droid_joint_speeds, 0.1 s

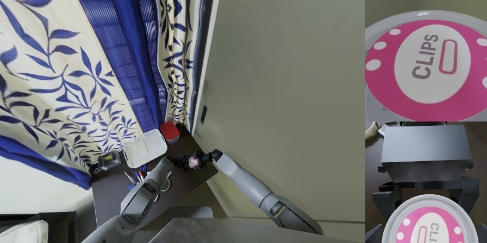R joints -10 -24 41 70 10 -1 50, 456 -28 103, 4 71 -70, 100 -5 1, 83. L joints 19 6 -33 -27 -5 -39 57, 455 -26 33, 0 -93 -37, -100 0 0, 71. Torso joints -30. Base. Camera 159 59 1005, 60 0 -80, 0 -100 0

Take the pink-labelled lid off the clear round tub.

[0.00, 0.00, 0.00, 0.00, -0.01, 0.00, 0.01, 0.15, 0.00, 0.01, 0.00, -0.03, -0.01, 0.00, 0.00, 0.00, 0.000, 0.000, 0.000, 0.00]
